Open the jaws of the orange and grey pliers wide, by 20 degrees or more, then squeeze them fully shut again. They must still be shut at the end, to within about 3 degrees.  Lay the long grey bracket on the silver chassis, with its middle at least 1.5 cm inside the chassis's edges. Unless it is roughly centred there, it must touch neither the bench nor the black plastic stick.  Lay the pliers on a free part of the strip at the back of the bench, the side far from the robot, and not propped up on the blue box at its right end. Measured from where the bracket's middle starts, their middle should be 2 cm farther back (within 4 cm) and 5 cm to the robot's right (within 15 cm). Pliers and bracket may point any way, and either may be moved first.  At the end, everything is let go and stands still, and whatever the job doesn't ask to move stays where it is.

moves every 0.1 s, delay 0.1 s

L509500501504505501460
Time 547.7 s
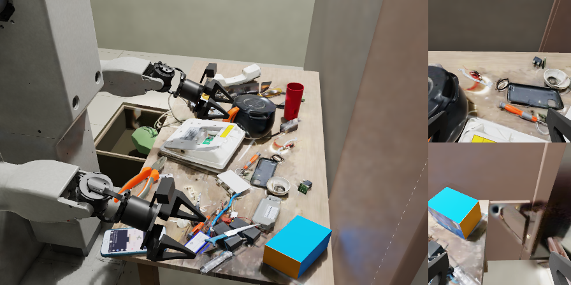C536 R497651380593534484482502402089e341643416 L516653500592535481481498402089e360643526

R501497501 L518497500507511502460
R501497501 L524495502510515502460
R501498501 L526492503510515501465
L523495501510516502481
L521497501511516503494
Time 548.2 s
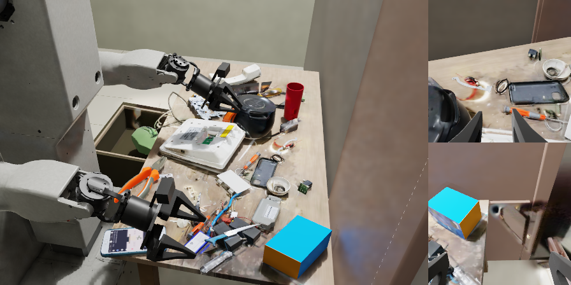C536 R497651380593534484482502402089e341643416 L524654501584543466459509409019e373644542

L520496502511516503500
L521495502511516502500
L520495500511516502500
L519496501511516502500
L518495502511515502500
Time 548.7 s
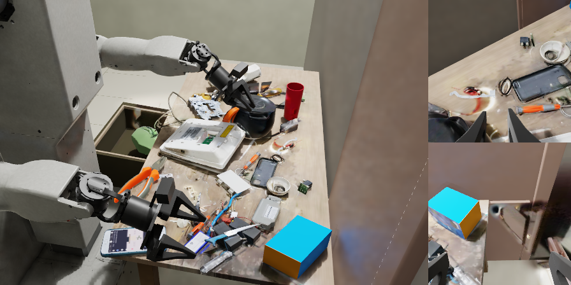C536 R497651380593534484482502402089e341643416 L533654502570555454435521427019e394640564

L518495503511515502500
L517495502511515503500
L518495503511515502500
L519494503511515502500
L519494503511516502500
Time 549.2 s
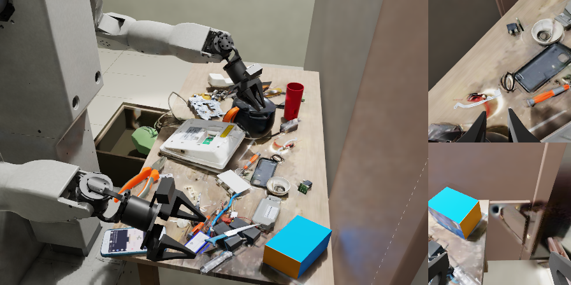C536 R497651380593534484482503402089e341643416 L540655502552568448417527451019e415630580

L519493503511515501500
L520492504510515501500
L519493503510515502500
L520493503511515502500
L519493502509514501500
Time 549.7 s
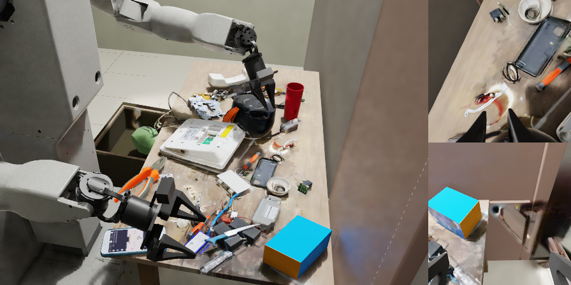C536 R497651380593534484482503402089e341643416 L547655504534580450406528480019e434619586

L515492501506510500500
L516493503507510501500
L513499501509514502500
L517499500510516502500
L521497501510515502500
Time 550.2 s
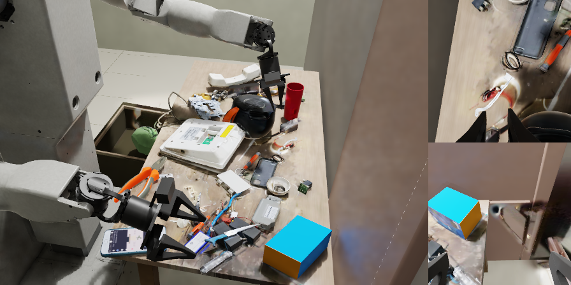C536 R497651380593534484482503402089e341643416 L552657505519588456403524507019e448613585

L521498500510515502500
L519501498509515502500
L517504497509515502500
L514507497509515502500
L513509496509515502500
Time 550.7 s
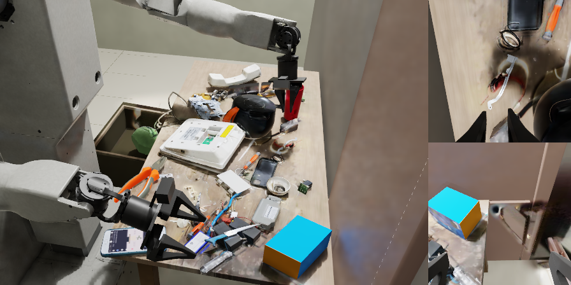C536 R497651380593534484482503402089e341643416 L559661508504595470408515536019e462610577

L510512496509515503500
L509514495509515503500
L506518495509515503500
L504521495509515503500e519494483
L502524494505509501500e512496489
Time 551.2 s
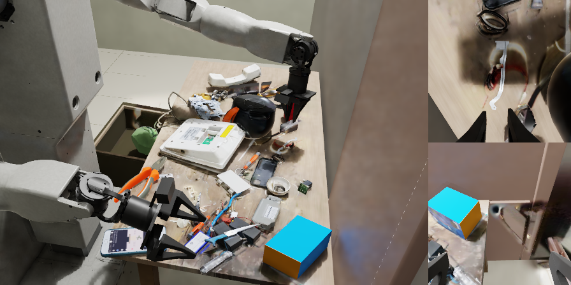C536 R497651380593534484482503402089e341643416 L562672508492599488421501561019e471609568

L504520496
L503517498
L500517500
L498516497
L497510495
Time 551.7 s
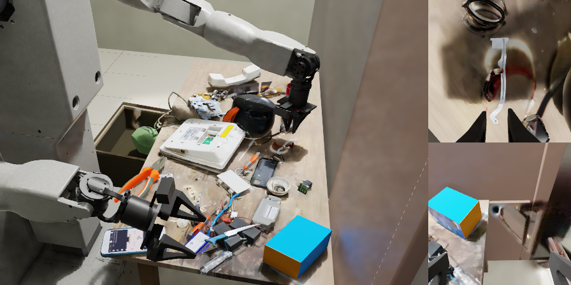C536 R497651380593534484482503402089e341643416 L563680509492599489422500562019e473610565

L498507494
L499507496
L499507496
L498508497e503498499
L498509497e503498499
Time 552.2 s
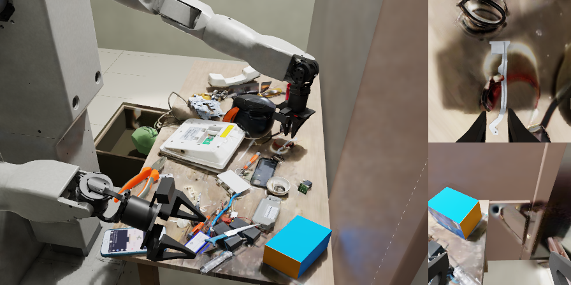C536 R497651380593534484482503402089e341643416 L563685508492599489422500563019e473611564

L500507497
L502501497
L502498497
L501498496
L501498495
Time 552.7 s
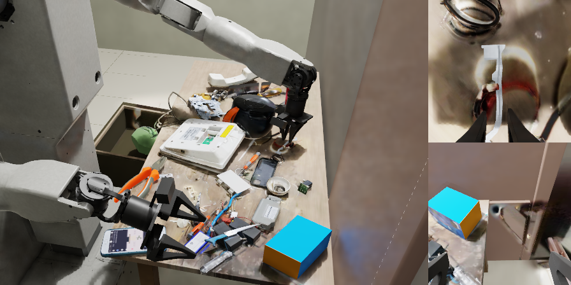C536 R497651380593534484482503402089e341643416 L562687508491599490422499563019e473611564

L500498496
L500498496
L501498496
L501498496
L501498496
L501498496
L500498496
L500498496
L501498496
L501498496
L499501499500499500500
L498504502
L498504502500498500500
L498506500
L498507499
L499505498
L499505498
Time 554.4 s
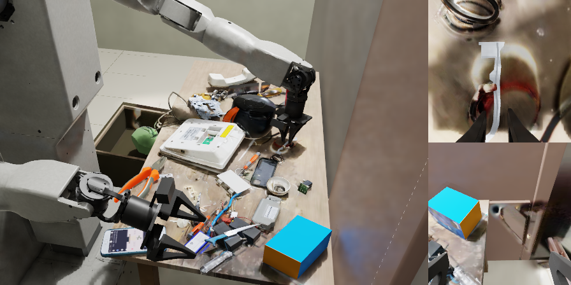C536 R497651380593534484482503402089e341643416 L562690509491599490421500561019e472611564

L499507497
L499506496
L498503496
L498502496
L499502496
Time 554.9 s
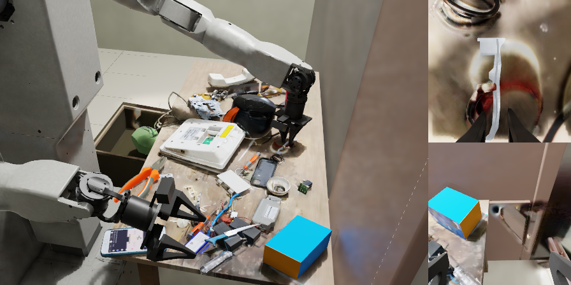C536 R497651380593534484482503402089e341643416 L562691510492599489420500561019e472612563

L499501496
L498501496
L498502496
L499502496
L499501496
L498501496
L498502496
L498502496
L498502496
L499502496
L499501496499500500495
L499501496499500500495
L498502497500501500491
L497502498500501500493
L497502498500501501495
L496502498501500501495
